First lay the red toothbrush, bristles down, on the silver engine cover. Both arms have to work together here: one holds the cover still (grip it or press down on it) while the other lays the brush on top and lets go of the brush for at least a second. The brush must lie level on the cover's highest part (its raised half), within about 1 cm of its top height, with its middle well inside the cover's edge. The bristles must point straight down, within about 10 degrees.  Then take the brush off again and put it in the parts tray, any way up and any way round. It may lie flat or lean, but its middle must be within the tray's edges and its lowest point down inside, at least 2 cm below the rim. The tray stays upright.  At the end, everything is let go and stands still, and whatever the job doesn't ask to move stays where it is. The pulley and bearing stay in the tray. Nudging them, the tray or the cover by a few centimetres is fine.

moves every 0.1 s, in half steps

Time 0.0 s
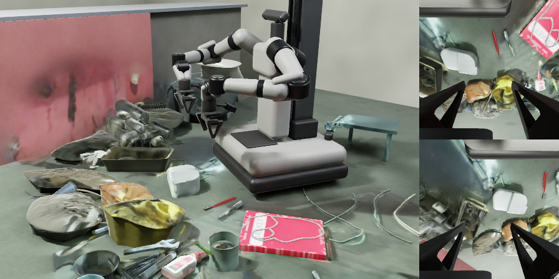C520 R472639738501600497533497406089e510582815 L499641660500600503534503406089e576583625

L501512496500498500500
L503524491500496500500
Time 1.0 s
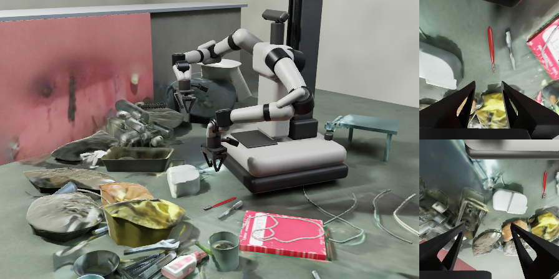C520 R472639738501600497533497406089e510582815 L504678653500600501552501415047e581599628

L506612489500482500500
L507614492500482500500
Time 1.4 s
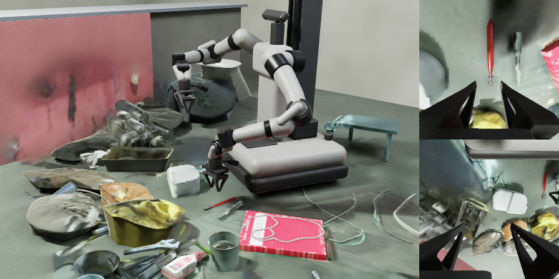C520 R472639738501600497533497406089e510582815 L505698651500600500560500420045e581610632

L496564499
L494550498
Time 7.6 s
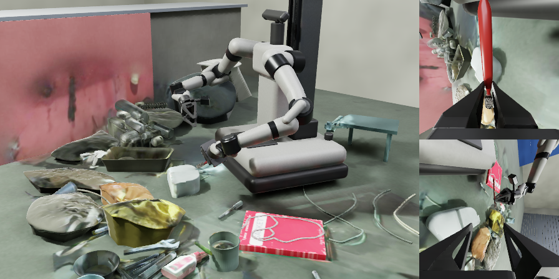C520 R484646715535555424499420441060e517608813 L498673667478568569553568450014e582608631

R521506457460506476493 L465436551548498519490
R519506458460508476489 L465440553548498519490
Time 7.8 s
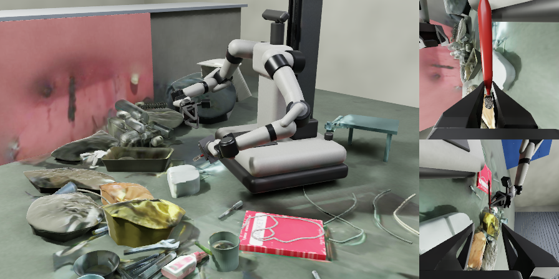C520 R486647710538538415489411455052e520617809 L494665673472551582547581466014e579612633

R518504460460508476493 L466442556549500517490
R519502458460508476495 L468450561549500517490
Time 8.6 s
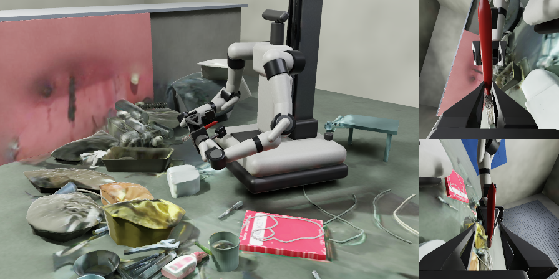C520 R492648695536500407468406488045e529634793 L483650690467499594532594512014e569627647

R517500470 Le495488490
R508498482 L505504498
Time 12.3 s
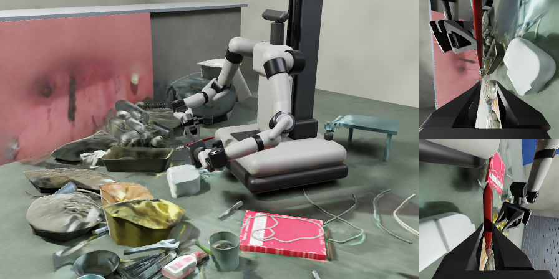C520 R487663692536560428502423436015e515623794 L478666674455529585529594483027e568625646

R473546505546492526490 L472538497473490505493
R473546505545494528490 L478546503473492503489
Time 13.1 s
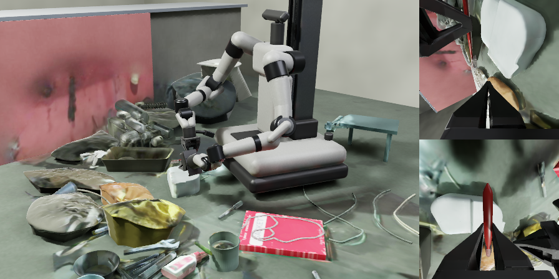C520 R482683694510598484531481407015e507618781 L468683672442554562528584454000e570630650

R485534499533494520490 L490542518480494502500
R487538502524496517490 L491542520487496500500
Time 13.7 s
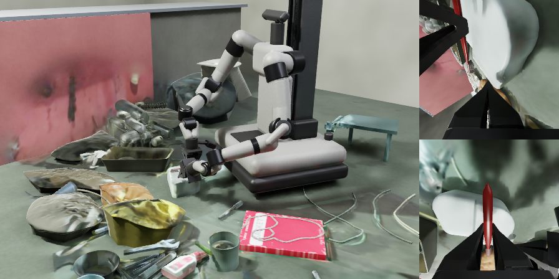C520 R481693694500600501536501407015e506617773 L467695674441559555530579447000e569633654

R492510499 L494508511
R496506501 L494502511
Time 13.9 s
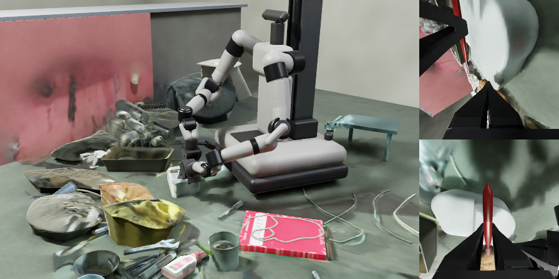C520 R480694694500600501535501406015e506617773 L466696675441559554530579447000e569633655

R496502501 L497500509
R495500502 L497500508
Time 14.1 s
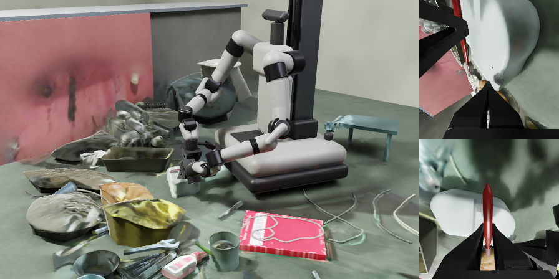C520 R480694694500600501535501406015e506618772 L466696675441559555530579447000e568633655

R495500502 L497498508
R495502502 L497498508
R497502503 L499498508
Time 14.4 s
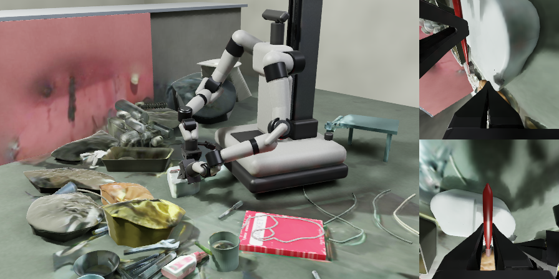C520 R480694694500600501535501406015e506618772 L466696675441559555530579447000e568633655

L498498506
hold
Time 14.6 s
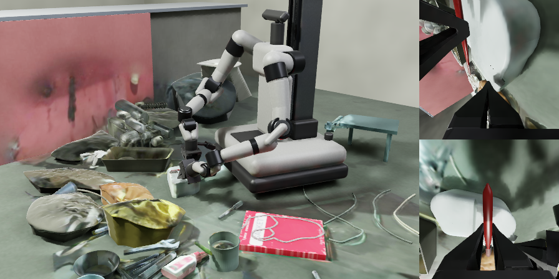C520 R480695694500600501535501406015e506617772 L466696675441559555530579447000e568633655

hold
hold
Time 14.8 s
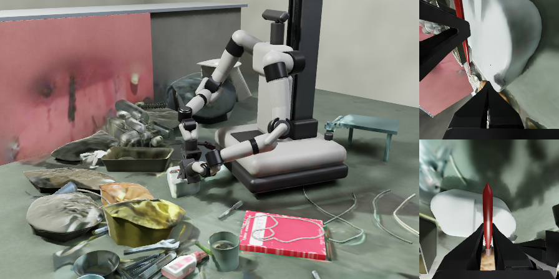C520 R480695694500600501535501406015e506617772 L466696676441559555530579447000e568633655

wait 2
L499506502
L499514502
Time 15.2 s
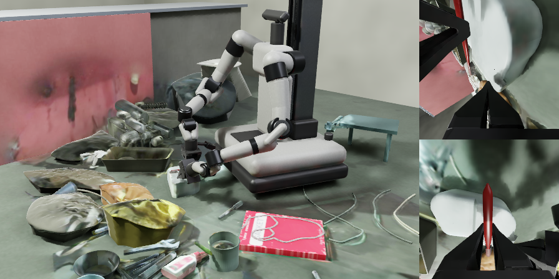C520 R480694694500600501535501406015e506617772 L466696676440559555529580447000e568633655

L500516500
L503516499
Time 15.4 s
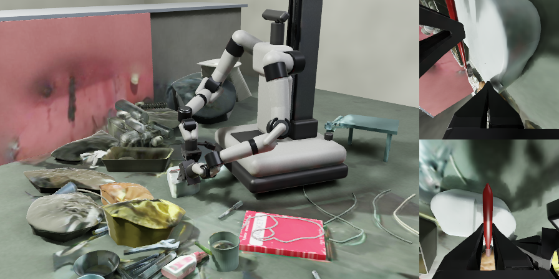C520 R480694694500600501535501406015e506617772 L466698676441559555529580447000e567633655

L501508498
L500504500
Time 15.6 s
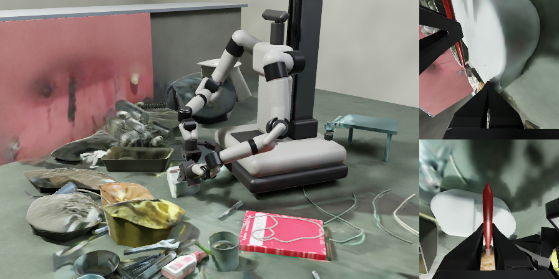C520 R480694694500600501535501406015e506617772 L466698676440558555529580447000e567633656

L501508498
L503510497
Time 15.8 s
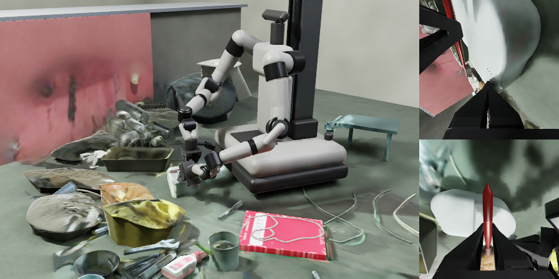C520 R480694694500600501535501406015e506617772 L466698676440558555529580447000e567633656

L503512497
L505512498
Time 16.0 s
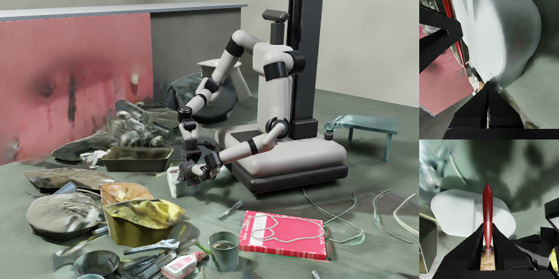C520 R480694694500600501535501406015e506617772 L465698676440557556528580448000e566633656

L505514498
L505514498
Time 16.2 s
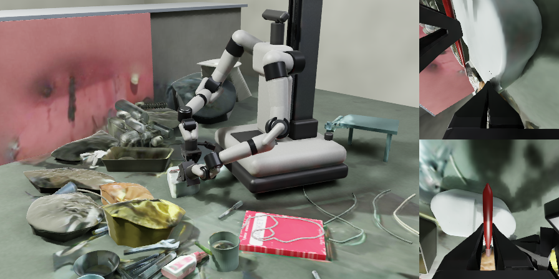C520 R480694694500600501535501406015e506617772 L465698676440557556528581448000e566633656

L505514498
L505514498
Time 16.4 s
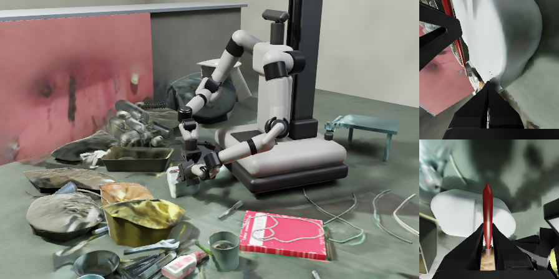C520 R480694694500600501535501406015e506617772 L465698676440557556528581448000e565632656

L506514496
L508514496
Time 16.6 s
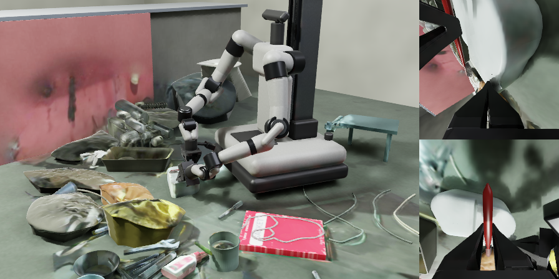C520 R480694694500600501535501406015e506617772 L465698676440557556528581448000e565632656

R498506499 L508516496
R499510497 L508516496
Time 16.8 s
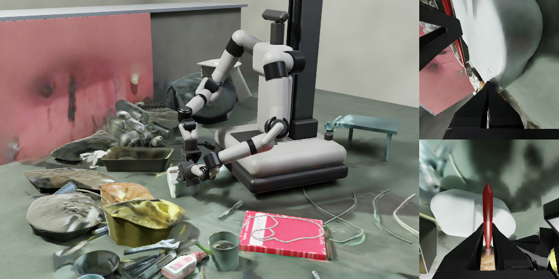C520 R479695694500600501535501406015e506617772 L465698676439557556527581448000e565632656

R498514499500502500490 L508516496
R503514497 L508518494
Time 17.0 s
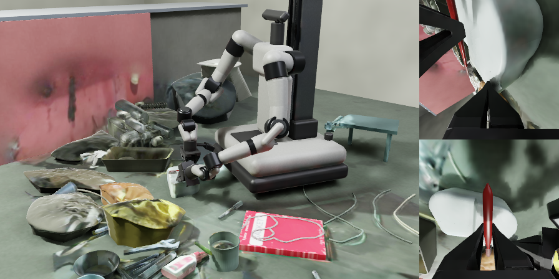C520 R478695694499600500534501406015e506618772 L465698676439556556527581448000e565632656

R504516499 L508518494
R508518501 L510518495496498494500
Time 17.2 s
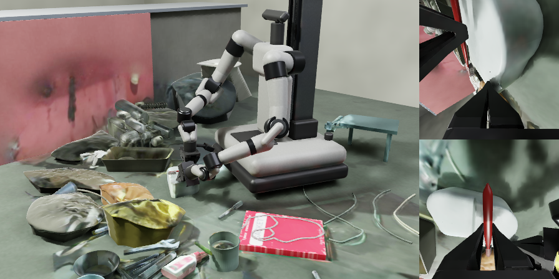C520 R478697694499600500534501406015e506618771 L464698676439556556527581448000e565632656

R508516501 L510518497496498494500
R506514500 L510520495
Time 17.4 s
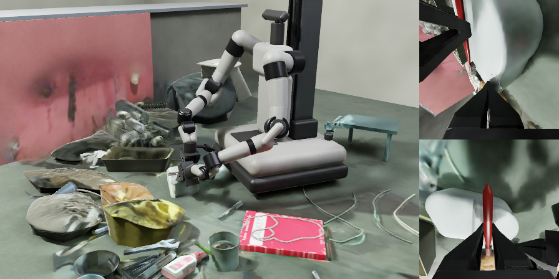C520 R478698694499600500534501406015e506618771 L464698676439557556527581447000e565632656

R506512500 L512520496
R506512500 L512520496
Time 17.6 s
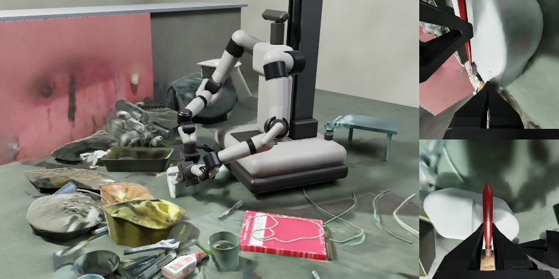C520 R478698694499600500534501406015e506618771 L464698676439557556527581447000e565632656

R508514501 L512520496
R508514501 L512520496
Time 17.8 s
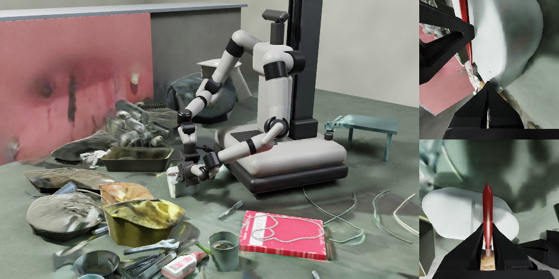C520 R478698693498600500534501406015e506618770 L464698676439557556527581447000e565632656

R509516503 L512520496
R500500500500500500490 L512520496
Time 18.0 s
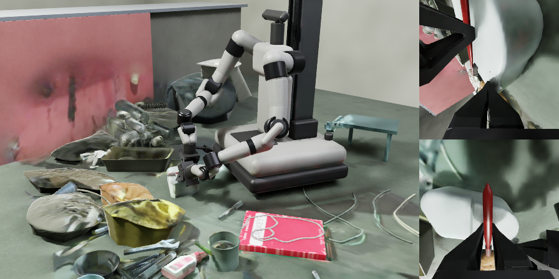C520 R478698693498600500534500406015e506618770 L464698676439557556527581447000e565632656

R500500500 L512520496
L512520496
R504502501 L512520496
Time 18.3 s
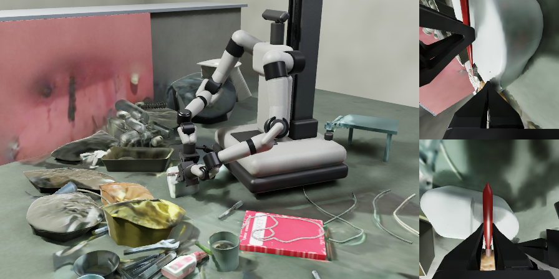C520 R477698693498600500534500406015e506618770 L464698676439557556527581447000e565632656

R504502501500500500514 L512520496
R503502503500500500510 L512518496
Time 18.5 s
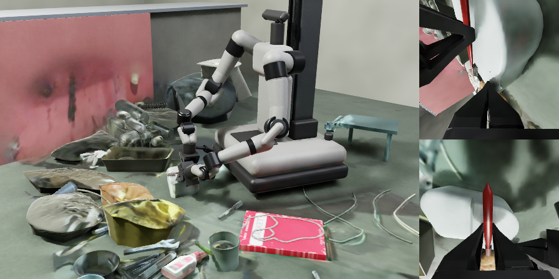C520 R477698693498600500534500406020e506618770 L464698676439557556527581447000e565632656

R504500501501500498522 L512518496
R504500499501500498514 L512518496
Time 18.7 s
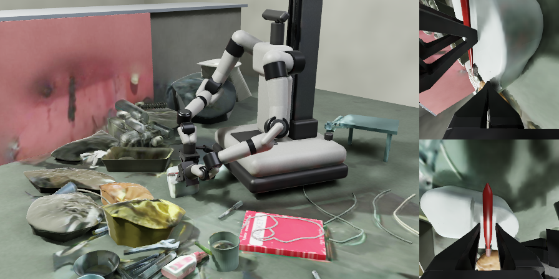C520 R477698693498600500534500406033e506618770 L464698676439557556527581447000e565632656

R502500501500500500509 L511518498
L510518497
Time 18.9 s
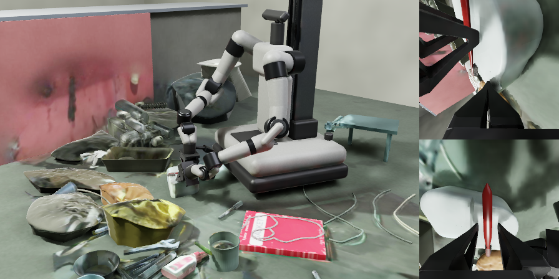C520 R478698693498600499534500406037e506618770 L464698676439557556527581447000e565632656

L510518497
L512518496
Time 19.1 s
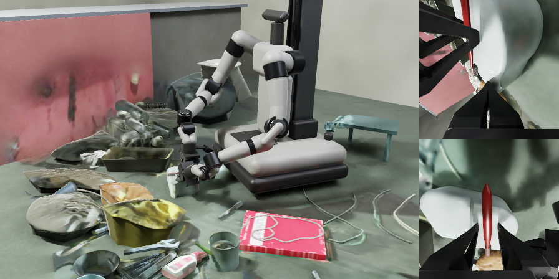C520 R478698693498600499534500406037e506619770 L464698676439557556527581447000e565632656

L512520496
L512518496
L512518496
L512518496
L511518498
L511518498
L511518498
L512518496
L512518496
L511518498
L511518498
L510518497
L512518496
L512518496
R499500504503500499490 L512518496
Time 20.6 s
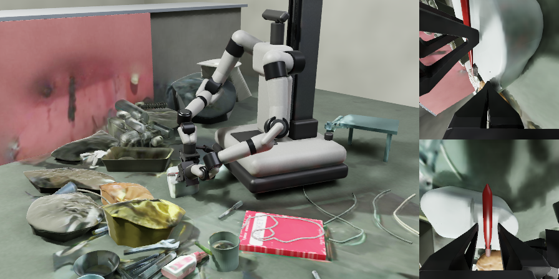C520 R478698693498600500534500406036e506619770 L464698676439557556527581447000e565632656

R497500508503500497490 L511518498
R499500504501500496474 L511518498
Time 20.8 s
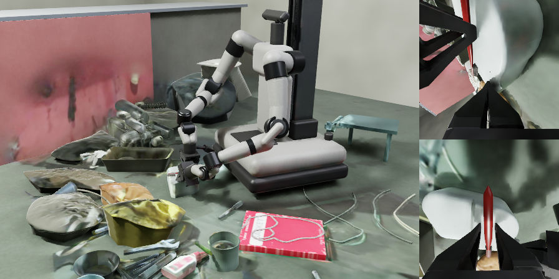C520 R478698693499600500534501406027e506619770 L464698676439557556527581447000e565632656

R497500503501500498481 L511518498
R496498501500500500491 L512518496
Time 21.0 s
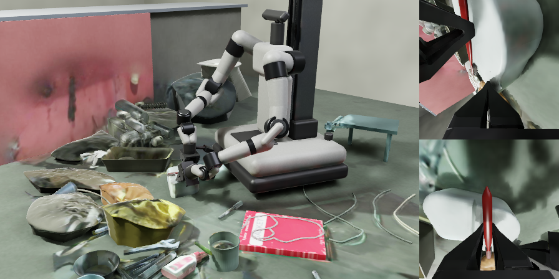C520 R478699694500600501534501406016e506618770 L464698676439557556527581447000e565632656

R496498501500500500493 L512518496
R496498499500500500493 L511518498
R496496499500500500494 L510518497
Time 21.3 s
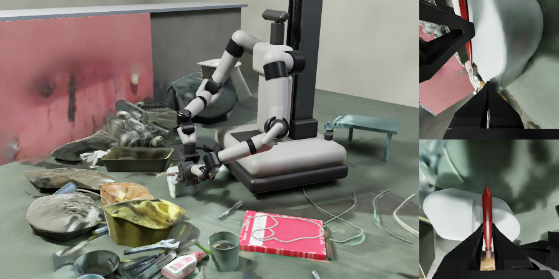C520 R478699694500600501534501406015e506618770 L464698676439557556527581447000e565632656

R496484501 L512510496
R495472502 L513502494
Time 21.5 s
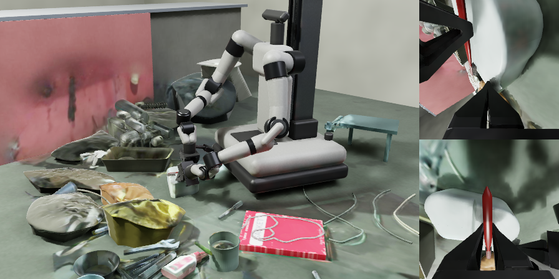C520 R478697694501600501534501406015e506618770 L464698676440558555528580447000e565632656

R483452513 L513484487
R473440524 L515468482
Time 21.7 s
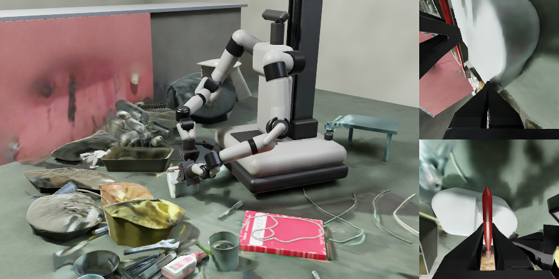C520 R477692695501600501534500406015e505616773 L466697675440559554529579447000e567633655

R449438548500508506490 L514450467500500500514
R437442565499514508490 L514444458500500500506
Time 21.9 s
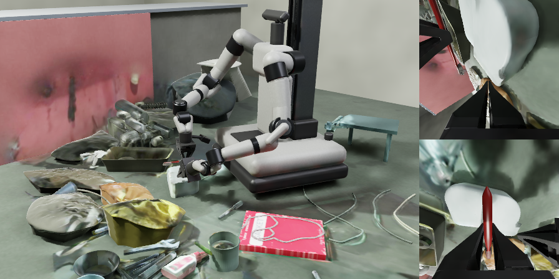C520 R472686699499600500531500405015e503613777 L466691672440558554529580447004e570632653

R427458583501520509490 L520448450500500500519
R423470588501522511490e492454561 L524454449501500498513
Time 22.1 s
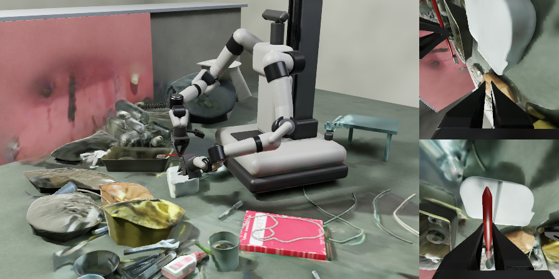C520 R465682708496600500524501403015e502609783 L467686668439558554529580447013e572631650

R426480585501522511490e496460556 L525458445501500498528
R425482582499522510490 L522458442499500497519
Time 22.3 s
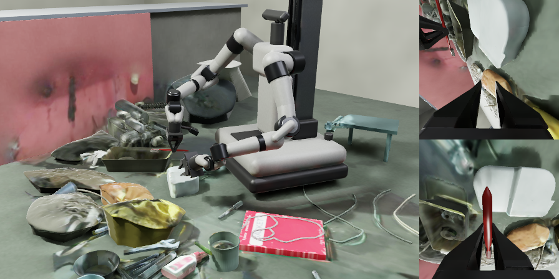C520 R459681715493600501519503402015e502606788 L469683664440558555529580447026e574629648

R426490580497524509490 L516474461498500499519
R428496581497524509490 L509484480500502500510
